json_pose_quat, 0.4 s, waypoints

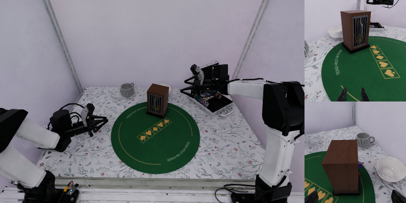R 486 -160 213, 35 90 -28, 93 -36 0, 95. L 313 249 123, 57 -80 -15, -81 -58 0, 18. Camera -167 -1 655, 76 2 -65, 2 -100 0
{"right": {"position": [0.486, -0.160, 0.213], "rotation": [0.341, -0.660, -0.451, -0.495], "gripper": 0.095}, "left": {"position": [0.313, 0.249, 0.123], "rotation": [0.300, 0.675, -0.345, 0.579], "gripper": 0.018}}

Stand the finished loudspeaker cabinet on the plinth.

{"right": {"position": [0.487, -0.160, 0.212], "rotation": [0.339, -0.659, -0.453, -0.494]}, "left": {"position": [0.313, 0.249, 0.124], "rotation": [0.301, 0.673, -0.347, 0.580]}}
